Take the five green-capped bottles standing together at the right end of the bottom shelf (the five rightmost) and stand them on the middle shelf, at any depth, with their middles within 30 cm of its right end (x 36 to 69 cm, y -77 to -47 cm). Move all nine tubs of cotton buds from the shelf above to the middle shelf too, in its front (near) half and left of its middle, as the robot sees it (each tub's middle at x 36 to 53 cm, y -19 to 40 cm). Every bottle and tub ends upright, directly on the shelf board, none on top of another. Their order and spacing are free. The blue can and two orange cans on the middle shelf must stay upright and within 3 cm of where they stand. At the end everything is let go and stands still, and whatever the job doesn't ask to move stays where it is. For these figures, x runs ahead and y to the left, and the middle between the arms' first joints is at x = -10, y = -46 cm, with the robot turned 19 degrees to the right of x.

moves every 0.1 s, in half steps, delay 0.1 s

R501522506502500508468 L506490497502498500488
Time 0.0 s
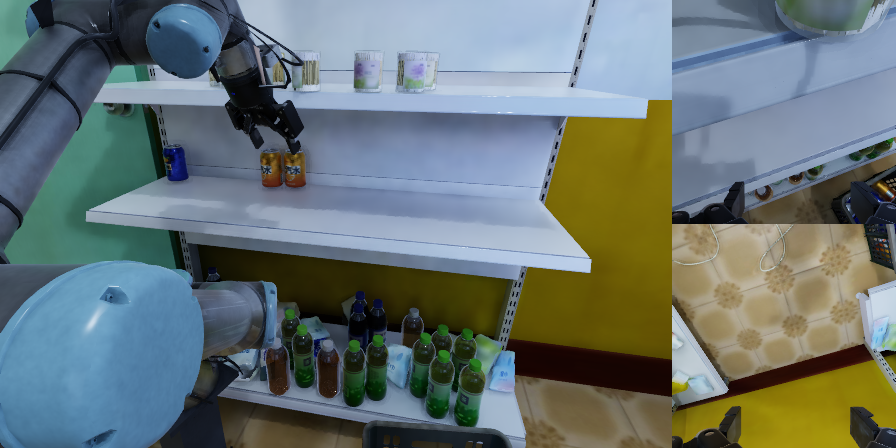C524 R691541330526587542415500553088 L471541429524587542585502448087

R502546512503498514468 L511480492502496498488
R497596527504496532468 L521456484506494497488
R493640538507494547490 L532434477507490495490
R477676551512494563484 L541410472511486494500
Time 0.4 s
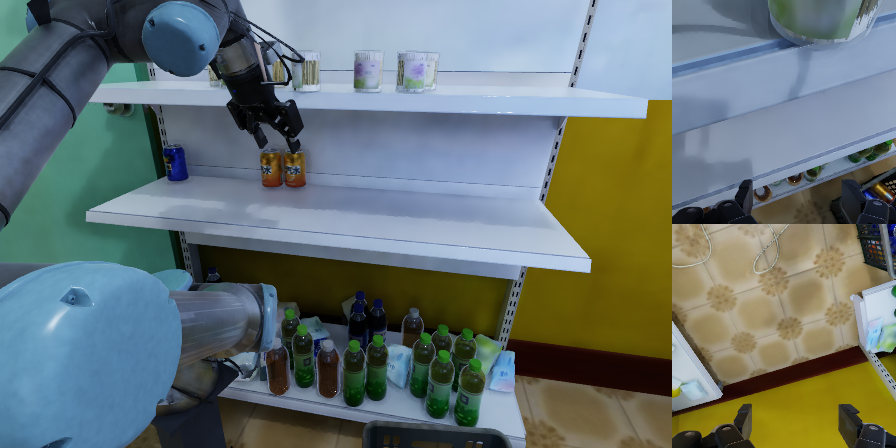C524 R691548332519588543415492552058 L473538428524587544586502449075

R463698562515494575500 L549390468515484491500
R443704572520496584500 L549370468518480490500
R424704580522498590500 L549358470522476488500
R399694589527502597500 L540348476524472487500
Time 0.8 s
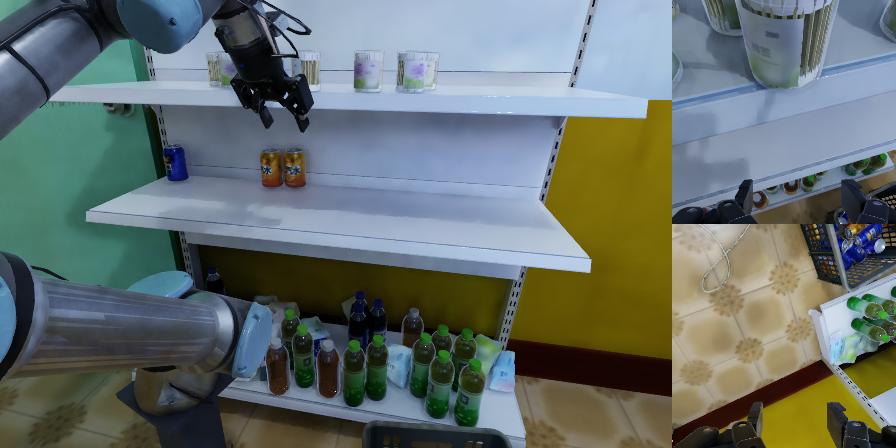C524 R687572339490586549421463548056 L478525424523583550589502455075

R380682597528504603500 L533340483526470487500
R362660606531510608500 L517338495528466486500
R347642613530514614500 L505336503528462488500
R337616625530522623500 L489350514529462490500
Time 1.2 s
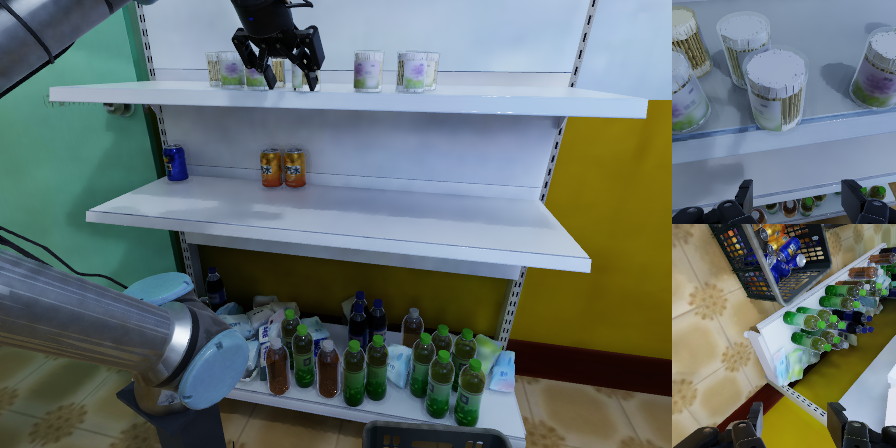C524 R672593351457568560445428543056 L481506422520576562595502468075

R331594635529528629500 L478360523527462491500
R333576647522538636500 L469382528523466493500
R337564656518546643500 L465400529521468494500
R354566661506554644500 L467422527515474495500
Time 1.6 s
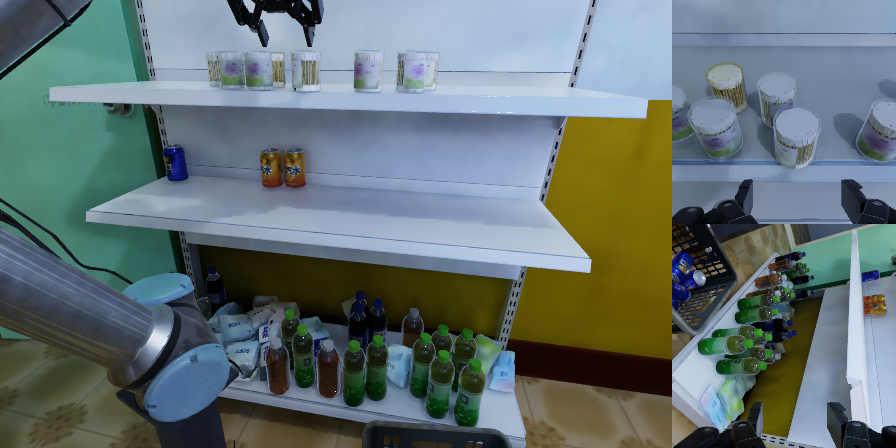C524 R652604368438530572496407536056 L479490425512569572599501483075

R369572662495558642500 L468440525513478495500
R385592655483560632500 L479460518508484498500
R396612649473560623500 L486476511506490499500
R404640633466558610500 L491488508502494500500
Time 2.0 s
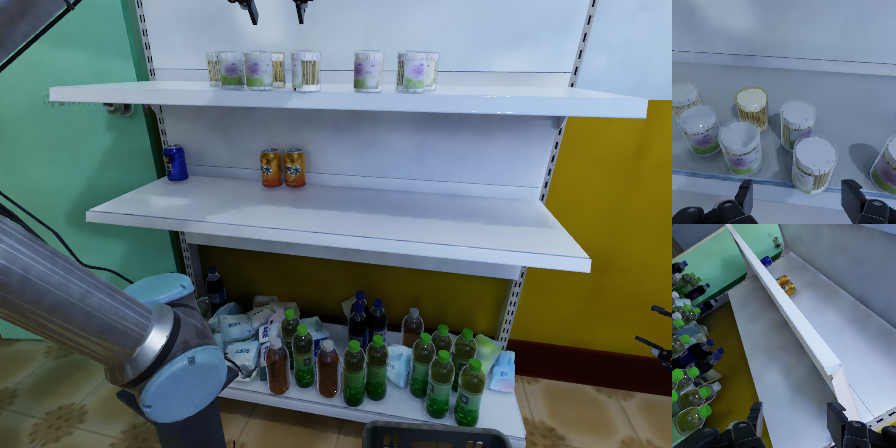C524 R636612388449496586556423530056 L475483427506565576600500491075

R403662621460558599500 L497494505
R400678603460556587500 L498496502
R393688588460554577500
R381694568464552566500
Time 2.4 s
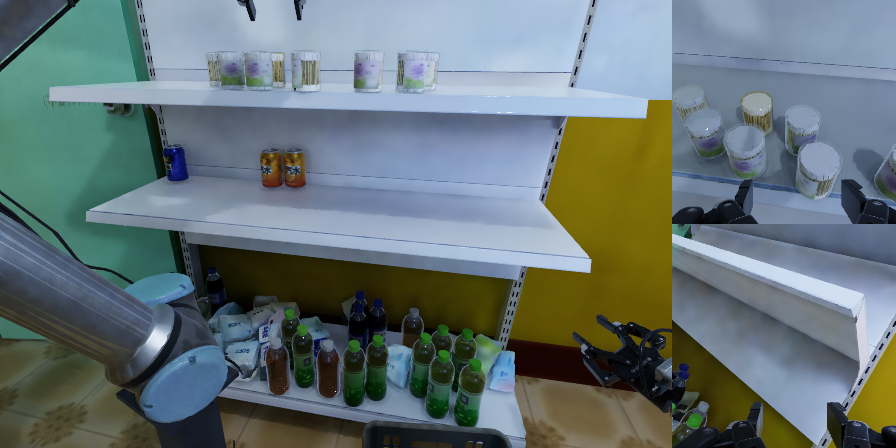C524 R625630403473494596588458522056 L475482428506565576600500493075

R371694550467550559500
R358686526473550552500
R349678507479548547500
R349654487485544540500
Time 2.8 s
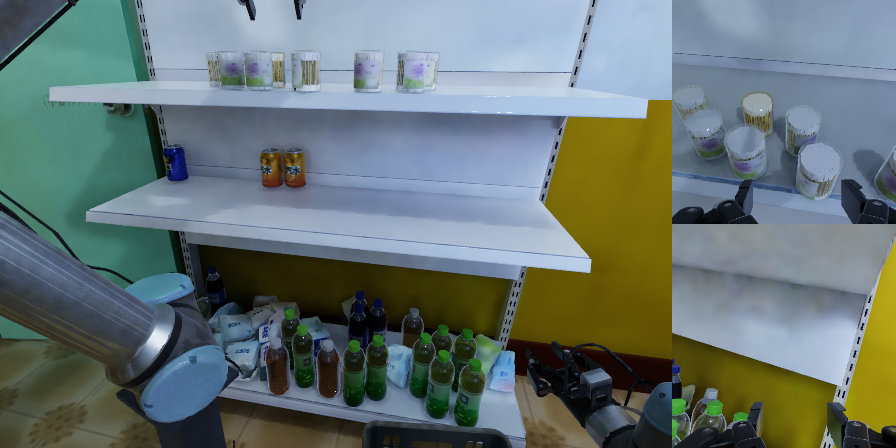C524 R609653410494503600598483506056 L475482428505565576600500493075

R354634473492538534500
R375602467497530527500
R397578465500524522500
R430550473501516514500
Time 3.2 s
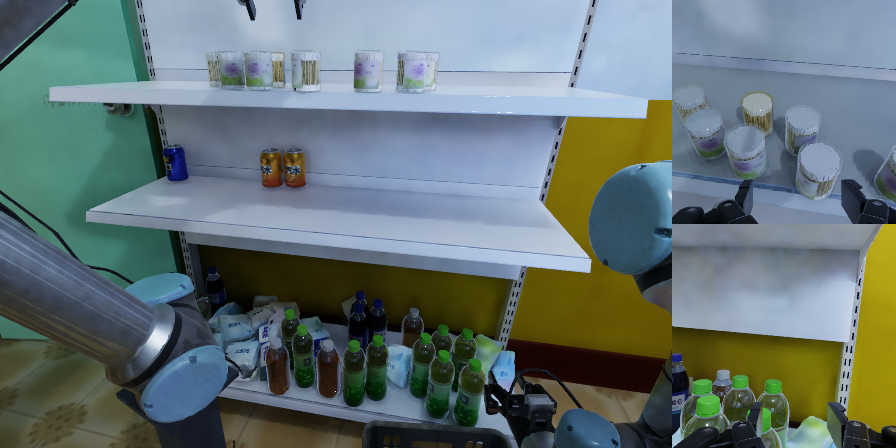C524 R593668407508507599600496492056 L475482428506565576600500493075

R458530482502510510500
R478516490501506504500
R489510494
R493504497
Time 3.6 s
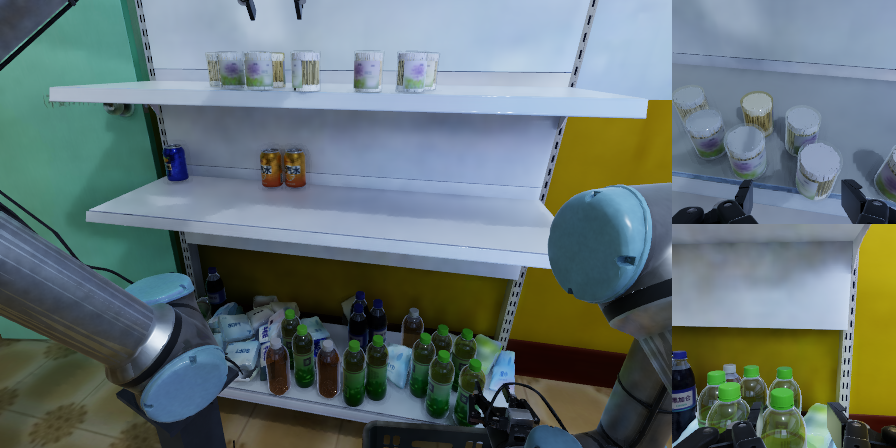C524 R588672405513507599599500487056 L475482428506565576600500493075

R498502498
R498502500
hold
hold
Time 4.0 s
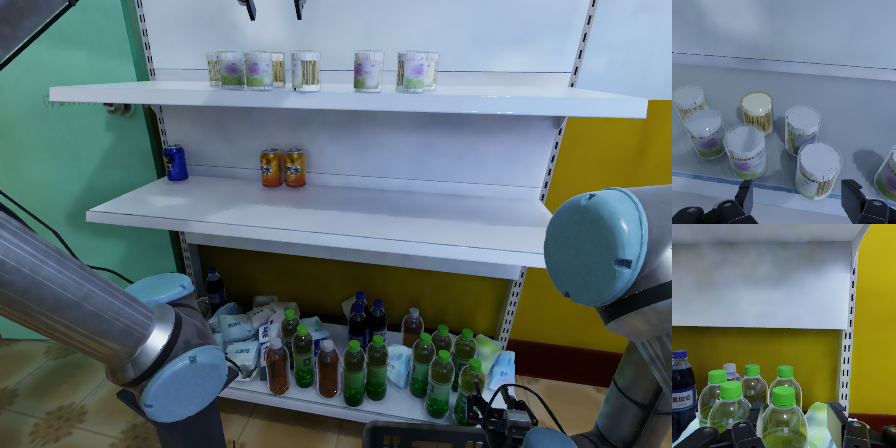C524 R587672405513507599599500487056 L475482428506565576600500493075

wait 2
R501504518 L515512505500508500500
R501508535500496500500 L533522510496516501500
R502518571 L551546541496524501500
R502526604500492500500 L565564571494528501500
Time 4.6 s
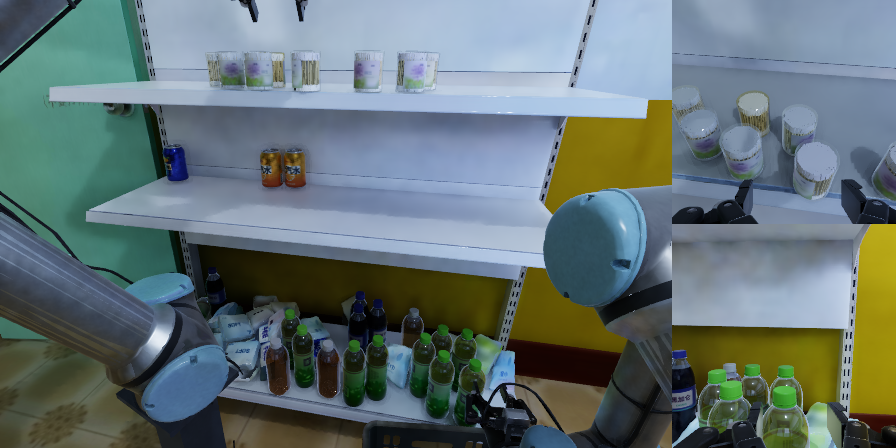C524 R587673407512507599599500488056 L477484429508565575599500489075

R503528618500492500500 L561576592494522501500
R504528624500492500500 L550580602496516501500
R505522607 L536572591498510500500
R505516589 L525562577
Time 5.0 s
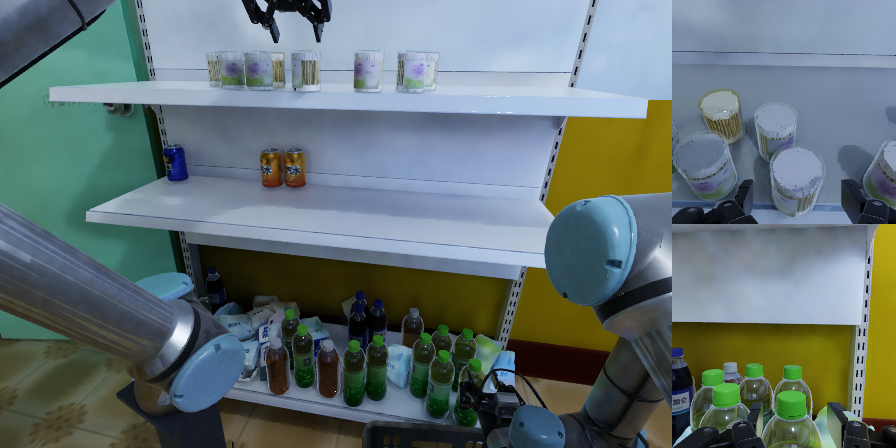C524 R587676421509507599600500491056 L484493439515567573598500480075

R504510562500498500492 L514546552
R504506542500500500492 L509532535
R503504526500500500460 L504520522500500500460
R501502516500500500460 L503512514500500500460
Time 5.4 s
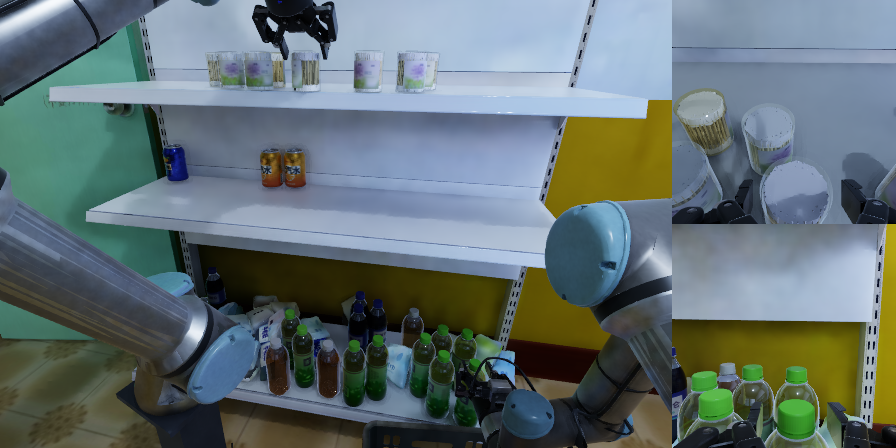C524 R588677428508507599600500492049 L486498446516567573598500479075

R502500510500500500460 L502506508500500500460
R501498506500500500460 L501502504
R500488502500500500467 L500488502500500500460
R500478500500500500470 L500476500500500500460
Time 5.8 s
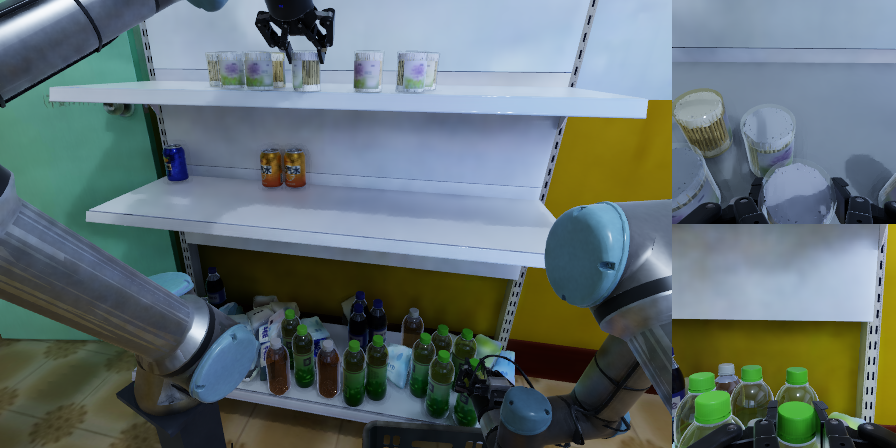C524 R588677429508507599600500492031 L486499446516567573598500479058

R500462500500500500470 L502458500500500500460
R500444500502500500470 L502442500500500500460
R500450502 L502450500
R500462502 L500462500
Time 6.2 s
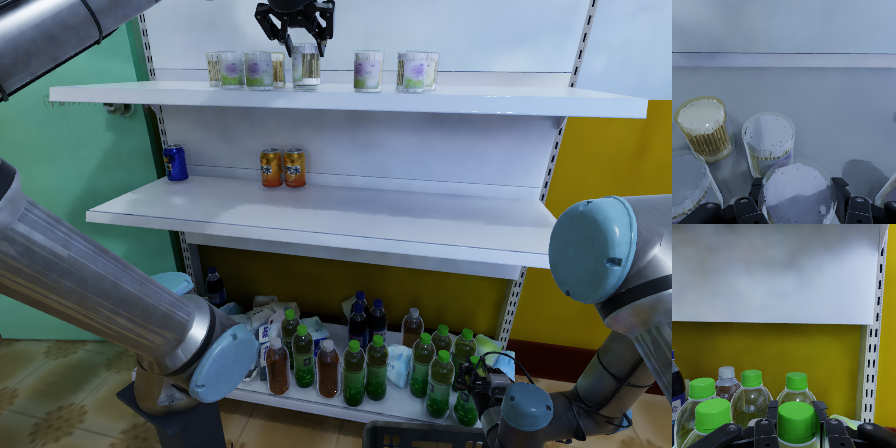C524 R588673429508507599600500492031 L486494446516567573598500479058

R500474502 L500478500
R500484502 L500488500
R500490502 L500494502
R500496502
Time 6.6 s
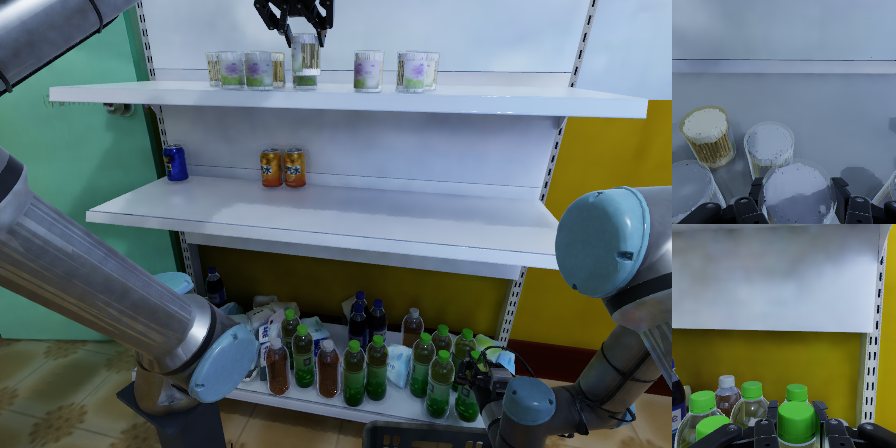C524 R588670429508507599600500492031 L486491446516567573598500479058

hold
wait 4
R501480496500502500490 L488498488500498500490
R505458493498504500490 L475496478500494500490
R503406483498510500490 L445498458500490500490
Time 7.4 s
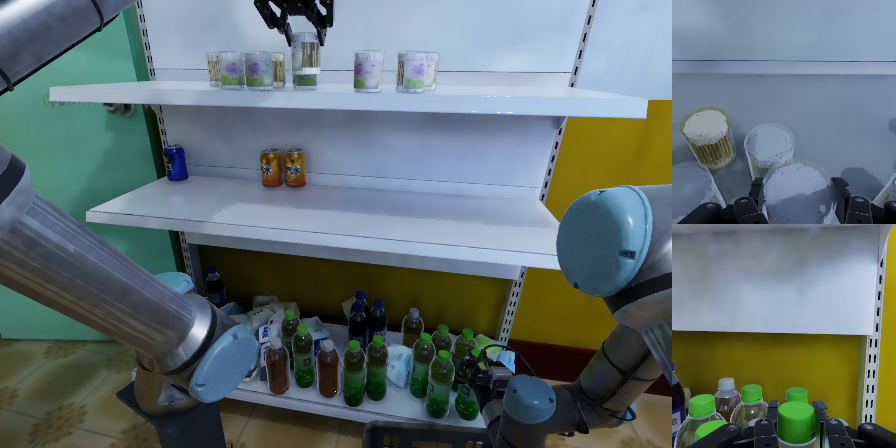C524 R588669429509506599600500491031 L486491446515567573598500479058

R497358474498516500490 L419500438500484500490
R486318462500518500490 L388516428500476500490
R476294452500520500490 L365534422500470500490
R466280441500518500490 L352560433500458500490
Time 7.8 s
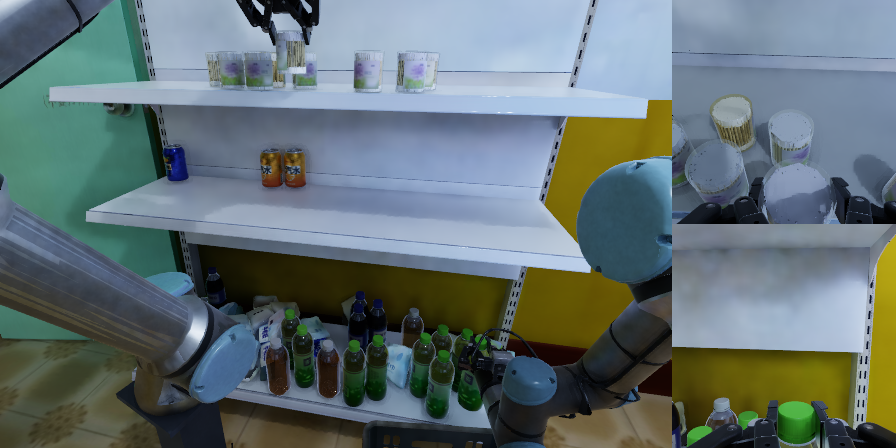C524 R587652427515507599599500485031 L475491439510567574599500486058

R459274435500514500490 L347582444500448500490
R456272431500510500490 L353606466500440500490
R455272427500506500490 L358624483500434500490
R455274425 L368638501500432500490
